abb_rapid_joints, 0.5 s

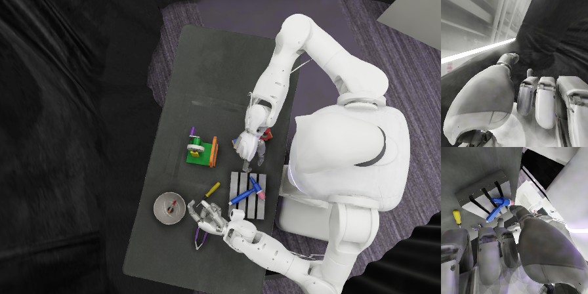R joints 94 -44 -24 115 -82 -2 -3, 286 40 143, -30 41 -86, -80 -60 -1, 29, tips -51 -70 198, -49 -107 196, -28 -72 101, -7 -73 95, 13 -82 86. L joints 7 -50 71 103 -11 -2 10, 476 218 239, 46 -74 49, 77 7 -63, 37, tips -50 67 196, -48 114 196, -26 75 101, -7 77 96, 12 80 85. Camera 393 244 1402, 3 -20 -98, -99 -14 0
T_ROB_R: MoveAbsJ [94.3,-43.6,-23.8,115.3,-81.7,-1.7,-2.6], vmax, fine, tool0;
T_ROB_R: g_MoveTo 29.4;
T_ROB_R: Set_thumb [-51.0,-69.5,198.5];
T_ROB_R: Set_index [-48.9,-107.4,196.1];
T_ROB_R: Set_middle [-27.9,-71.9,101.2];
T_ROB_R: Set_ring [-7.1,-72.9,95.0];
T_ROB_R: Set_little [13.4,-81.5,86.3];
T_ROB_L: MoveAbsJ [7.3,-50.2,70.6,102.6,-11.3,-1.9,10.2], vmax, fine, tool0;
T_ROB_L: g_MoveTo 37.2;
T_ROB_L: Set_thumb [-49.8,67.2,196.4];
T_ROB_L: Set_index [-48.0,113.8,196.4];
T_ROB_L: Set_middle [-25.8,75.1,101.0];
T_ROB_L: Set_ring [-6.8,77.5,96.2];
T_ROB_L: Set_little [12.5,80.1,85.5];

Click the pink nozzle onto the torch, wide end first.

T_ROB_R: MoveAbsJ [95.7,-50.2,-21.6,118.2,-81.7,2.3,0.2], vmax, fine, tool0;
T_ROB_R: g_MoveTo 32.3;
T_ROB_R: Set_thumb [-50.6,-70.4,198.2];
T_ROB_R: Set_index [-48.6,-106.6,195.8];
T_ROB_R: Set_middle [-28.0,-72.0,101.2];
T_ROB_L: g_MoveTo 40.3;
T_ROB_L: Set_thumb [-49.6,67.7,196.3];
T_ROB_L: Set_index [-47.9,113.2,196.2];
T_ROB_L: Set_middle [-25.8,75.1,101.1];
